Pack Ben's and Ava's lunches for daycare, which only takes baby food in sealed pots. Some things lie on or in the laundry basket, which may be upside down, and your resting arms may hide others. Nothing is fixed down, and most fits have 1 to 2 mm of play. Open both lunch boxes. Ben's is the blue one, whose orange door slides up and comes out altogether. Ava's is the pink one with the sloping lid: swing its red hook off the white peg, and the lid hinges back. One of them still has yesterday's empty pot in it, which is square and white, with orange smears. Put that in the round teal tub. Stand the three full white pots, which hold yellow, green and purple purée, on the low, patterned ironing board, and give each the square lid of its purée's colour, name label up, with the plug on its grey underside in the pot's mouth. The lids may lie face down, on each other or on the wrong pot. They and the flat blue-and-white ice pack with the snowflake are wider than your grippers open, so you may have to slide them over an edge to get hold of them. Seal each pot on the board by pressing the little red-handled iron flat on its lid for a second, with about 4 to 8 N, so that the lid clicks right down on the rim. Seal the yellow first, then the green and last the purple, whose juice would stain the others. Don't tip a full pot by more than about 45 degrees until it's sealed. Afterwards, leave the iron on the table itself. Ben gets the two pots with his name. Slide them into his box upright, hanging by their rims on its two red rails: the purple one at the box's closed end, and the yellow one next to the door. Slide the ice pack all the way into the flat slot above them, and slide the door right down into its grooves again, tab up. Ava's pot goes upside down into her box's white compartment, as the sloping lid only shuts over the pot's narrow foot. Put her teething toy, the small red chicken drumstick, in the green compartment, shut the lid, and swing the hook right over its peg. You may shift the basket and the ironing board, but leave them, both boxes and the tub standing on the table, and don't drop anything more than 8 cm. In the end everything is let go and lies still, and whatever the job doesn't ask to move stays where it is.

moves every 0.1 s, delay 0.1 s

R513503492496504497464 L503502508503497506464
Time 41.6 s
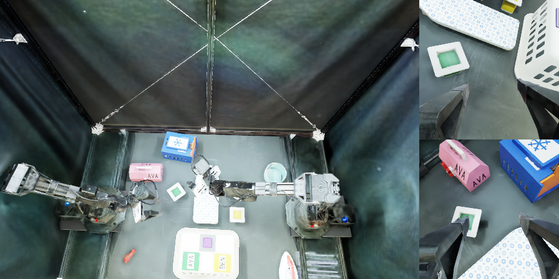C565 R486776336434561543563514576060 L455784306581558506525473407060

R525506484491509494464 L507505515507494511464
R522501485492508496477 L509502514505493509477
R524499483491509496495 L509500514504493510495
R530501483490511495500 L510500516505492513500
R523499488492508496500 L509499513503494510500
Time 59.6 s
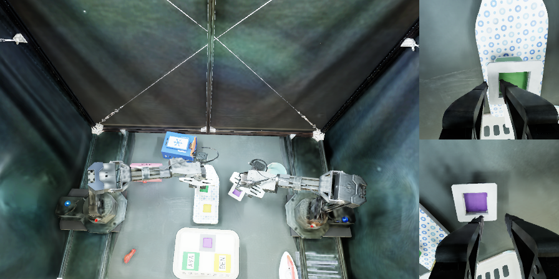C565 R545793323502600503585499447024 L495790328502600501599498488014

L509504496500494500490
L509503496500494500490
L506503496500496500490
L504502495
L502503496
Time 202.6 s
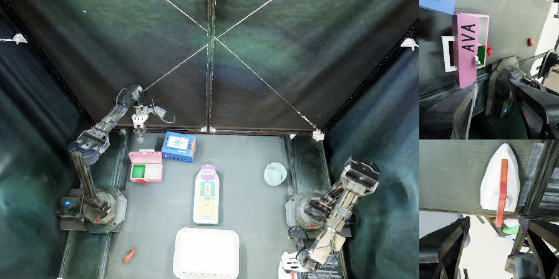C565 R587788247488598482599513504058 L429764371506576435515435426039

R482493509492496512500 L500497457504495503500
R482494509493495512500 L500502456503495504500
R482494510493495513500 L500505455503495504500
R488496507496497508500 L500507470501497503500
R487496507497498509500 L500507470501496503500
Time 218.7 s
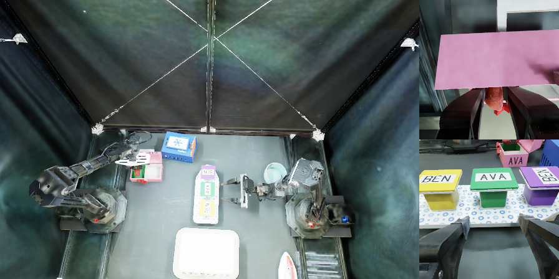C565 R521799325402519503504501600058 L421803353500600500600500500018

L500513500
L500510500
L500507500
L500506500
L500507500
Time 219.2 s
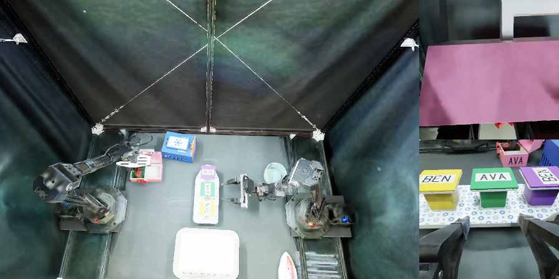C565 R521799325402519503504501600058 L421808353500600500600500500018

L500508500
L500508500
L500505500
L499502500
L499501500500500501514
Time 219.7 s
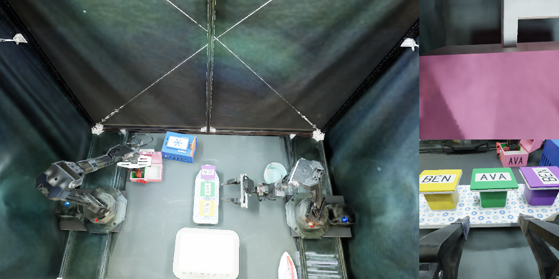C565 R521799325402519503504501600058 L421810353500600500600500500018

L499500499500500501508
L500500499500500500505
hold
hold
hold
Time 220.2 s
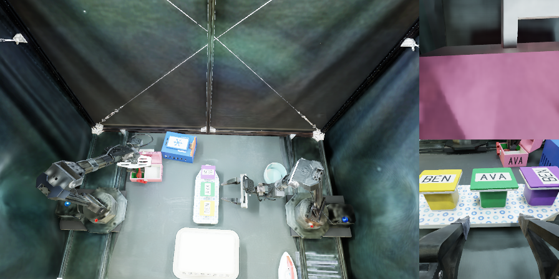C565 R521799325402519503504501600058 L421810353500600499600500500026

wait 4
R489503500
R479505501500499500500
R481506499
R483505499
R482504501
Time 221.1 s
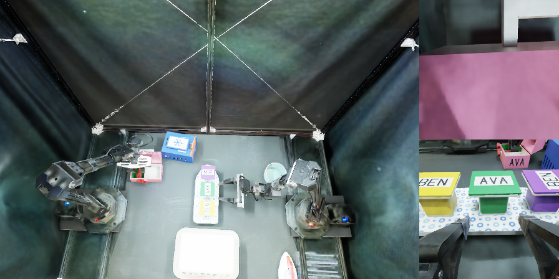C565 R516800326402519503503500600058 L421810353500600500600500500025

R485504501
R486503500
R486502500
R487502500
R488502500
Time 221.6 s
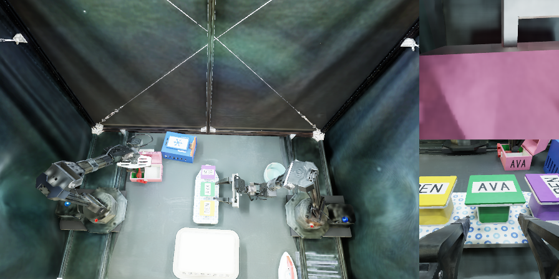C565 R511801326402519503503501600058 L421810353500600500600500500025

R488502500
R488502500
R488502500
R491501500
R494502499
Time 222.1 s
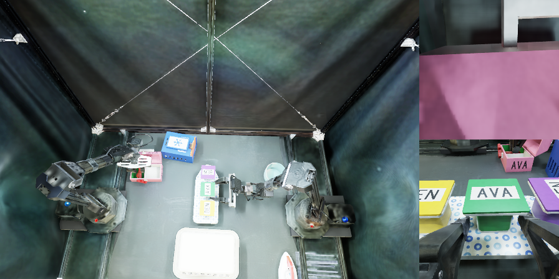C565 R507801326402519503503500600058 L421810353500600500600500500025

R496501500
R497501500499500500488
R497500502500500500488
R497501502500500500474
R498500502500501501480
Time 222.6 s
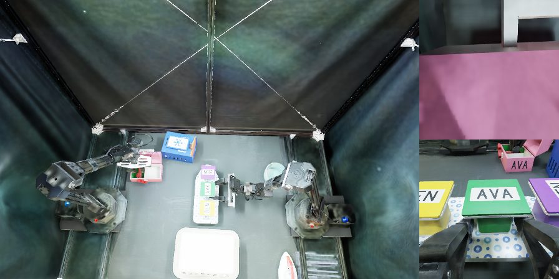C565 R507801326402520503503501600043 L421810353500600500600500500025

R498500501500501501485
R498501501500500500485
R498501501500500500485
hold
hold
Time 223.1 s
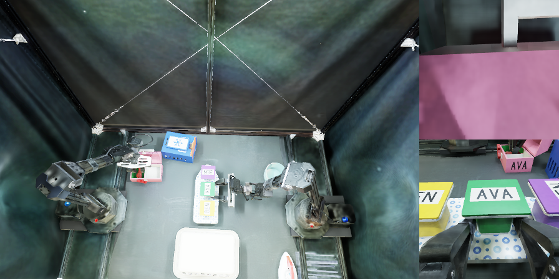C565 R507801326402519503503501600043 L421810353500600500600500500025

hold
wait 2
R502491500 L501485503501500499500
R503482499 L503469505502500499500
R502467497 L509462502504502500531
R501456494 L514463496505505501531
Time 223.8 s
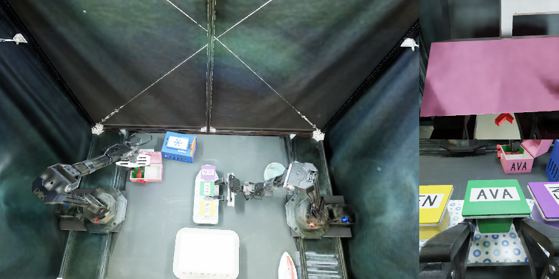C565 R506799327402520503503501600043 L421805353500600501600500501031

R499460495495500503490 L522469487507511503519
R496468494489500503490 L527474482508515505500
R497480496491500502490 L522482486506512505500
R496482496489501503490 L523482486508512504500
R494480497486501504490 L525480486510511504500
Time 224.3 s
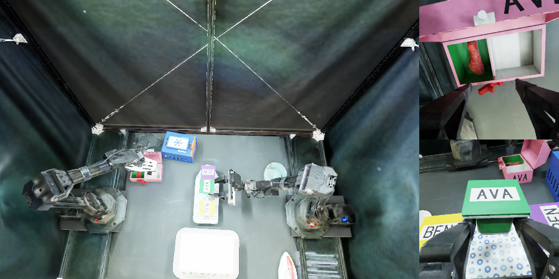C565 R506788326402520502505514599043 L429794346494599511599507485055

R494482496488501503490 L524482487509511503500
R494481497488501503490 L525482485509511504500
R493480496486501504490 L526481484511511504500
R494481496489501504490 L524485484510510504500
R494481495488501504490 L525484483512509503500
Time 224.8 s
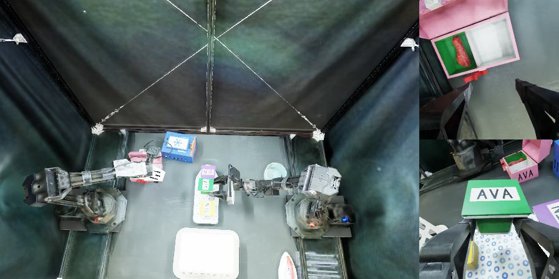C565 R504784325402519501508536593043 L439787338492596526594516470055

R494480495485501504490 L526481483514508502500
R494481496488501503490 L523484486512507502500
R494481497489501503490 L524483485513506500500
R493480496488501504490 L526480485514504498500
R494481496488501504490 L527480484514505497500
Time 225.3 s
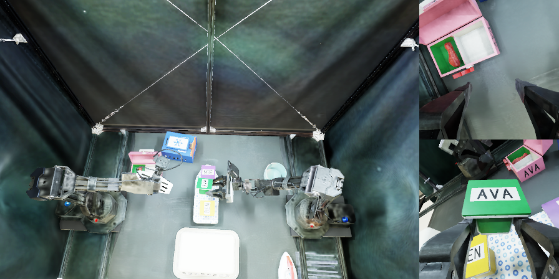C565 R503781324402519500510554584043 L448781332493590542592523467055

R494480496488501504490 L529479483514504496500
R493478496486501504490 L530477483516502494500
R494480496488501504490 L527479485514502494500
R493480495489501504490 L528479483513502492500
R493480495487501504490 L530477482513500490500
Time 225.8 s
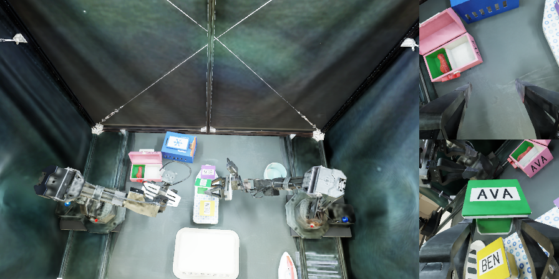C565 R501777322401517499512572568043 L460772324502579561592522468055

R494480495488501504490 L528477483512500491500
R494479496487502504490 L529477481513499489500
R493477496484502504490 L530475481514497486500
R494479496489501504490 L522481486511498490500
R494479497488501504490 L522480485511498489500
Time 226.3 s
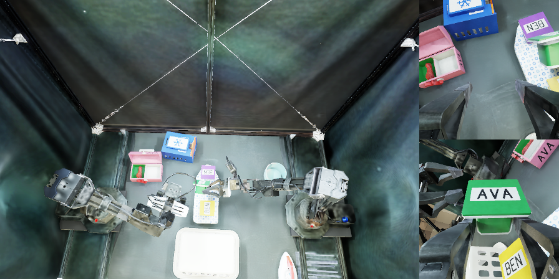C565 R499774321401516499513586549043 L471765315513565575595512473055

R493478496484501504490 L526477485512496486500
R492476495481502504490 L530475481512496483500
R492475494482502504490 L529475479512496482500
R495479495489501504490 L519481486508497488500
R495478496489501504490 L517483489508496488500
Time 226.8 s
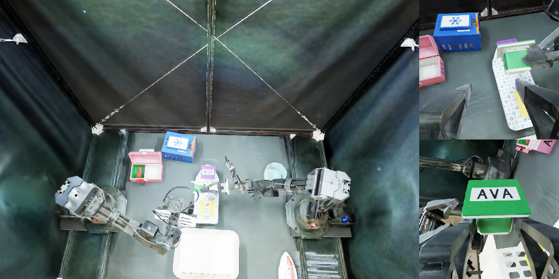C565 R497770320401514498513596525043 L481758309520551584598497479055

R494478496486501504490 L518483490509495486500
R494479495490501504490 L515485493507496488500
R494478495488501505490 L509489495504499493500
R494476494484502505490 L504492499502499497500
R493474495482502505490 L502493499
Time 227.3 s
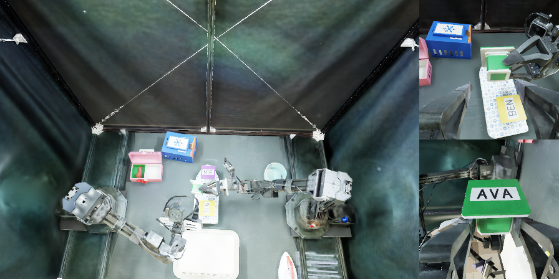C565 R496767319401513499513599503043 L486754306522541588597485483055

R493475495483502504490 L501494499
R494478497488501504490 L502494500
R496479496491501504490 L502494500
R495479496490501504490 L501496500
R495478495489501505490 L501497500
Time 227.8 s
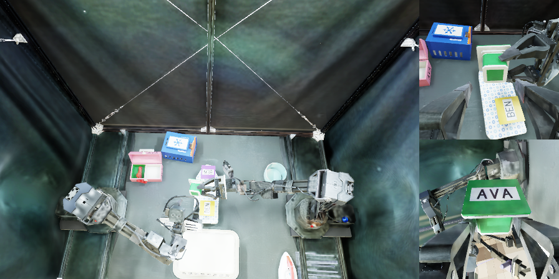C565 R494763318401511500511597477043 L486753306521540589597484484055

R496480496492501504490 L500498500
R495483497489501503490
R494484498484502503490
R495485499489502503490
R496486499496501503490
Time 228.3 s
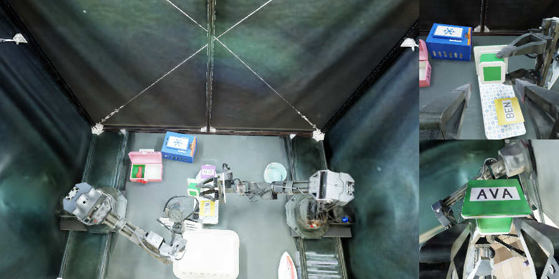C565 R492761317401511501509590458043 L486753306521540589597484484055

R497487499
R498488498
R499488498501499503490
R498488498501499503490
R499490498
R499491499
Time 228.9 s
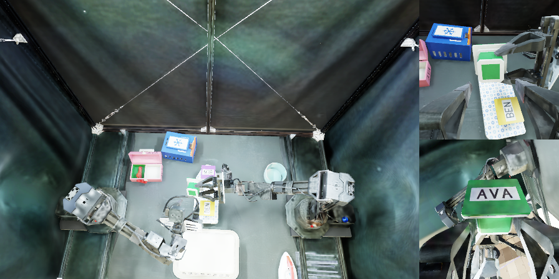C565 R492759317401510501509590457043 L486753306522540589597484484055

R500495499
R500497499
hold
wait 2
L500503511
L500505520499500499500
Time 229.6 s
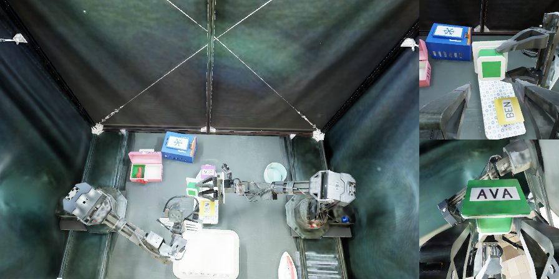C565 R492758317400508501507590457043 L487753306522540589597484483055

L500504520
L500503521
L500504518
L500505517
L500504517
